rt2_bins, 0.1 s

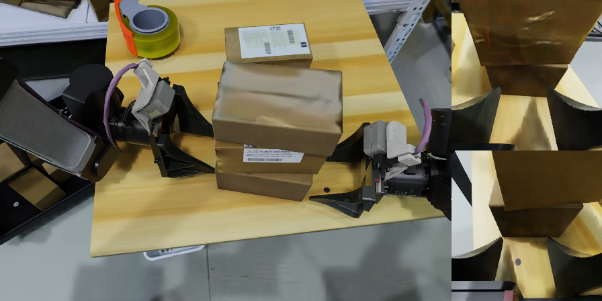R 249 -155 29, 17 97 -19, 99 -16 5, 68. L 292 23 45, -14 -99 -3, -98 14 11, 69. Camera 53 -16 528, 44 3 -90, 2 -100 -3

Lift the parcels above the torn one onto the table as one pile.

0 134 124 129 129 119 128 68 137 131 130 128 121 132 55
